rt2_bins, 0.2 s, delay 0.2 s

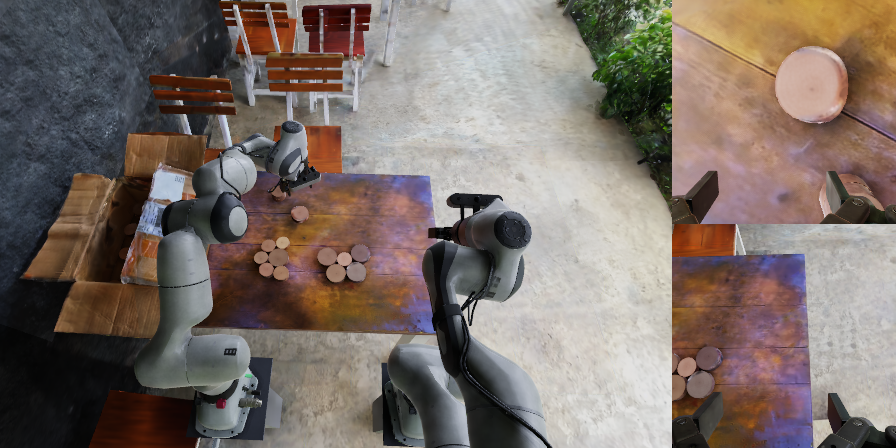R 350 -345 385, 46 -1 -89, 0 -100 1, 88. L 709 127 54, -1 2 -100, -49 87 2, 88. Camera -149 -35 1277, 50 1 -86, 4 -100 1

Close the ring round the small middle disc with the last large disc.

0 128 128 128 128 128 128 0 122 129 125 129 128 124 0
